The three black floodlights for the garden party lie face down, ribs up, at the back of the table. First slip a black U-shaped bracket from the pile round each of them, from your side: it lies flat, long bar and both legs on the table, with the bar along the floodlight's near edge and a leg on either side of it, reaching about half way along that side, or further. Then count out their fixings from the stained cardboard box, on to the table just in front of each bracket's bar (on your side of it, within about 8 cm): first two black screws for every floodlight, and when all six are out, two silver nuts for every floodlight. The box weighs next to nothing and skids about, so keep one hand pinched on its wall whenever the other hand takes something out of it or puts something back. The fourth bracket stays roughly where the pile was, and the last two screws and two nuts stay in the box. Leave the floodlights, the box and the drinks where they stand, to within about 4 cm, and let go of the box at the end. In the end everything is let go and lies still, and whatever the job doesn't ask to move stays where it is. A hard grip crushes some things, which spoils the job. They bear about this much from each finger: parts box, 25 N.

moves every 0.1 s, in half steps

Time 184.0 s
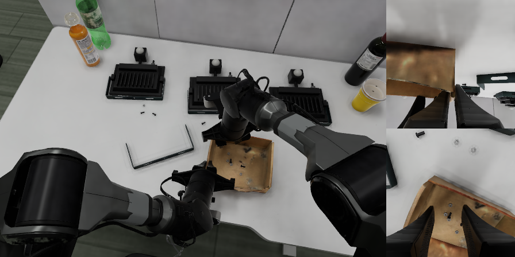C563 R527664323500600503597500524035 L513666307518569571402508517006

R409388549526492511500
R383440562533492514500
R369482575537492516500
R361520582541492515500
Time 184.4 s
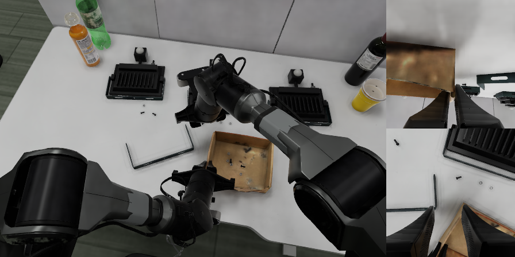C563 R507653334490597521595503530035 L513666307518569571402508517006

R358534589544490516500
R356534591546490516500
R354532592548490516500
R360528589548492516500
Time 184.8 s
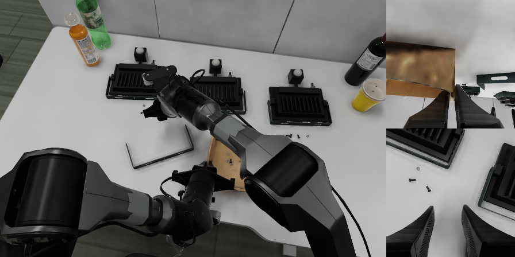C563 R484663349482589543593502536035 L513666307518569571402508517006

R363524584546492516500
R392512566537494514500
R421502547528496509500
R454490527518498507500
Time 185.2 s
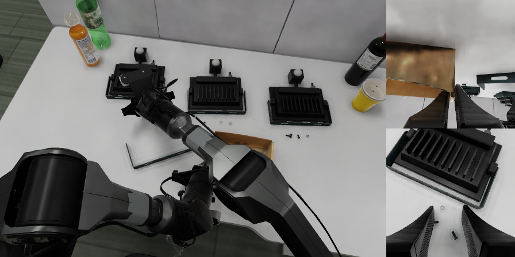C563 R468669359475579557592501539035 L513666307518569571402508517006

R476482515511498504500
R489480506507500503500
R491478504
R491478504
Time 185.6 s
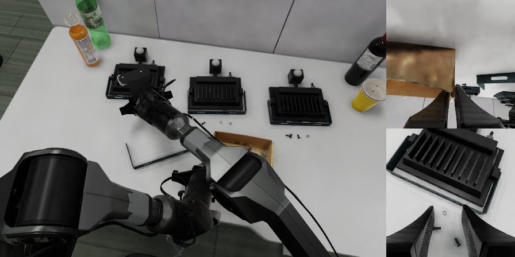C563 R467669360475578558592500539035 L513666307518569571402508517006

R490480502
R492482501
R494488499
R496490501
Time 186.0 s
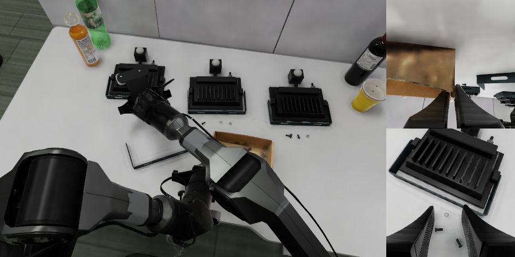C563 R466668360475577559592500539035 L513666307518569571402508517006

R496492501
R498492502
R498494500
hold
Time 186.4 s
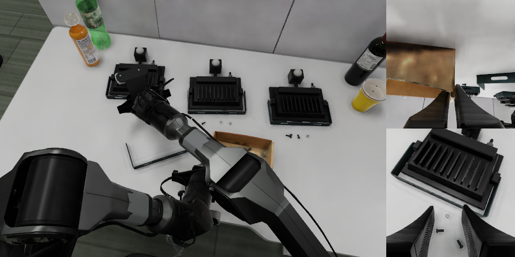C563 R466667360474576559592501539035 L513666307518569571402508517006

hold
R500506500500498498495
R500514500500498498495
R500528500500498498492
R500544500498498498492
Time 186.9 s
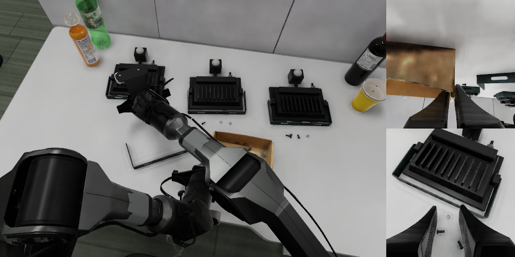C563 R465667360473576560592501540026 L513666307518569571402508517006

R500550498497498496492
R504550497497498496493
R504540497498498498495
R502530500
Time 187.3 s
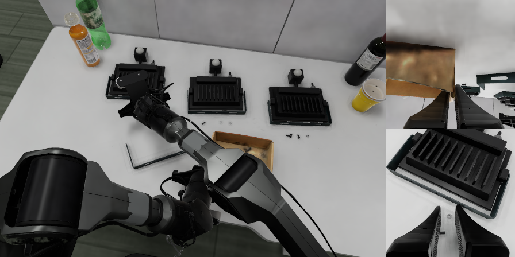C563 R465672360473576559591500541018 L513666307518569571402508517006

R504528499
R506528499
R508528499
R508526499
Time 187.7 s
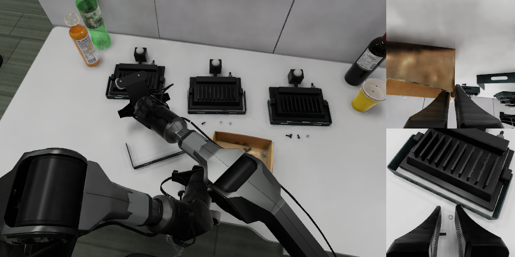C563 R465672360472575560591501541017 L513666307518569571402508517006

R508524499
R508524499
R508524499
R508520499
R506514499
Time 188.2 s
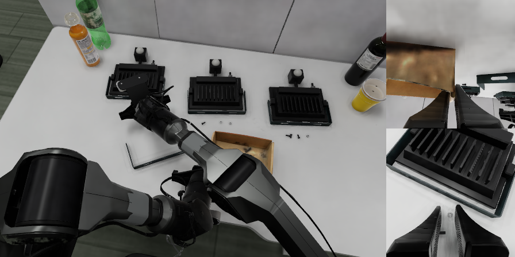C563 R465675360473576559591500541017 L513666307518569571402508517006

R502506500
hold
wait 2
R502500502
R500502502
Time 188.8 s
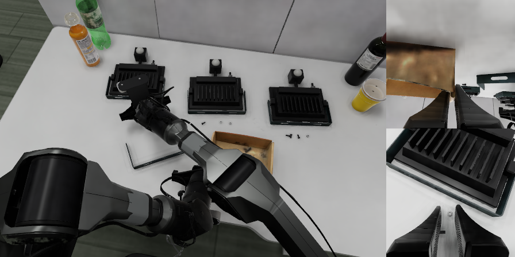C563 R465676359473577558591500542017 L513666307518569571402508517006

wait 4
R500504500
R500506502
R502506500
R502506500
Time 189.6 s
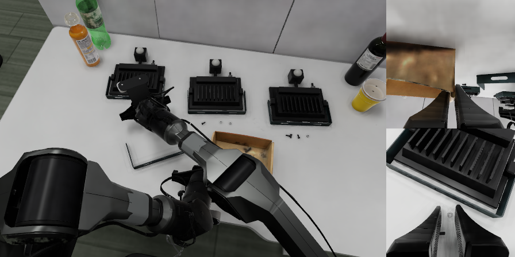C563 R465676360473576559591500542017 L513666307518569571402508517006

R502506500
R502506500
R502506498
R502506498
R502506498
R502506500
R502506500
R502504500
R502504500
R502504500
R502504500
R502504500
R502504500
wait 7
R500502500500502498495
R500502500500502498495
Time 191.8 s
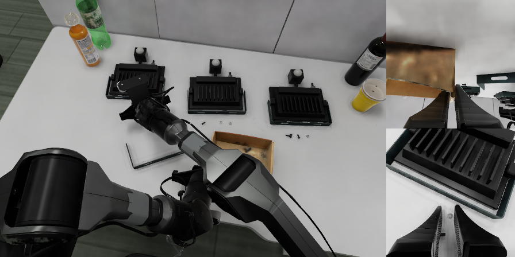C563 R465676360472576559591501541014 L513666307518569571402508517006

R502502498500502498493
R503504495500500498494
R503504495500500498495
R503504495498500498495
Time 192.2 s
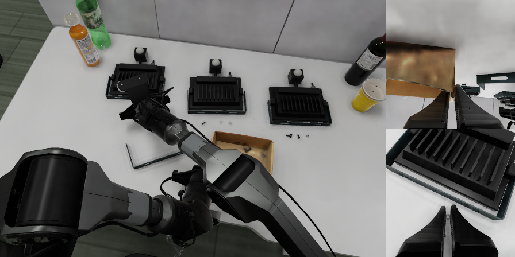C563 R465676360472575560591501541005 L513666307518569571402508517006

R503504495498500498495
R504502497
R504502497
R504502497498502498506
R502502498
R500496498
R500490498
R502476498
R500462498
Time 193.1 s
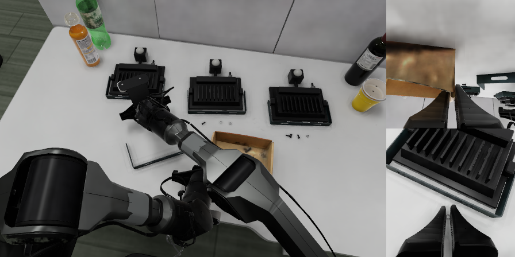C563 R465676360473576559591500541005 L513666307518569571402508517006

R498444500
R494424503
R489418506507498505500
R482412511510496508500
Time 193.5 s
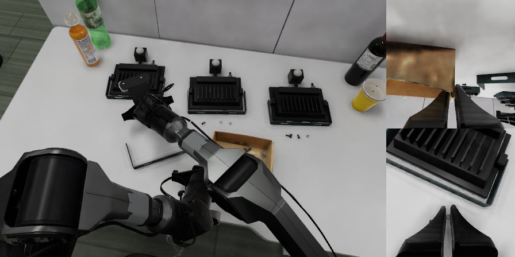C563 R469674358479581555592497539005 L513666307518569571402508517006

R478418514512496512500
R476430515512496512500
R478440514512496512500
R480446514512496510500
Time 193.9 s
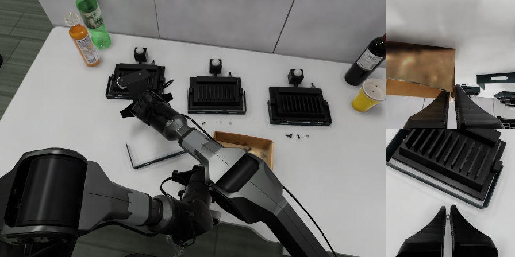C563 R468671358478580555592497540005 L513666307518569571402508517006

R480446514510498510500
R478446514510498510500
R482452511510498510500
R489468506507498507500
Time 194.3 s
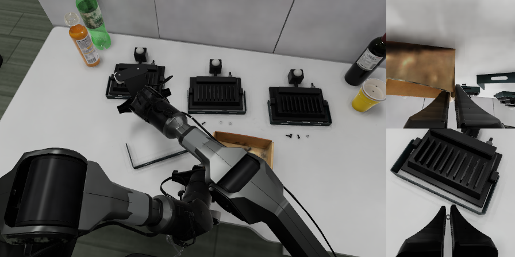C563 R466666360475578558592499540005 L513666307518569571402508517006

R492484501
R496498501
R500506500
R500506500
R500506500
R500506500
R500506500
R500506500
R500506500
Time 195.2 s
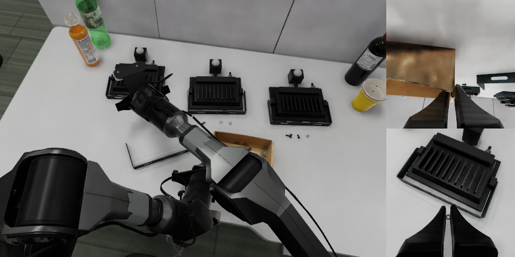C563 R466664360474576559591500541005 L513666307518569571402508517006

R500504500
hold
hold
hold
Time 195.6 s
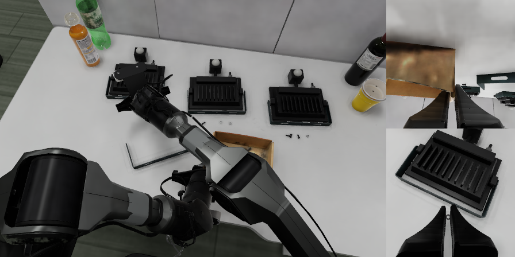C563 R466665360474577559591500541005 L513666307518569571402508517006

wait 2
R515492491496500499500
R531484482491500496500
R566466460482500491500
R595446444476500490500
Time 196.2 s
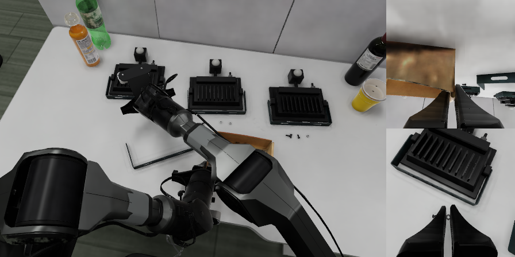C563 R472663355477581554591499541003 L513666307518569571402508517006

R622440431469500487500
R634442423467500486506
R643456415462500482500
R646466410460500481500
